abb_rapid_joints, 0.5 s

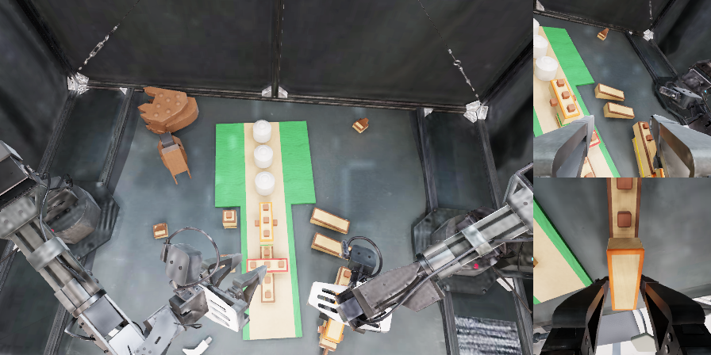R joints 32 4 25 0 60 136, -182 -170 75, -1 1 -100, -26 -96 0, 31. L joints -41 18 1 -112 -86 42, -125 16 240, 70 -59 -39, -40 -79 47, 50. Camera -260 -17 867, 44 2 -90, 8 -100 1
T_ROB_R: MoveAbsJ [31.9,4.0,24.5,-0.2,60.1,136.1], vmax, fine, tool0;
T_ROB_R: g_MoveTo 31.1;
T_ROB_L: MoveAbsJ [-41.0,17.8,0.8,-111.7,-85.7,42.2], vmax, fine, tool0;
T_ROB_L: g_MoveTo 49.8;

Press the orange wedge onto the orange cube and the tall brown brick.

T_ROB_R: MoveAbsJ [31.9,4.5,25.0,-0.2,59.5,136.1], vmax, fine, tool0;
T_ROB_R: g_MoveTo 0.0;
T_ROB_L: g_MoveTo 49.6;
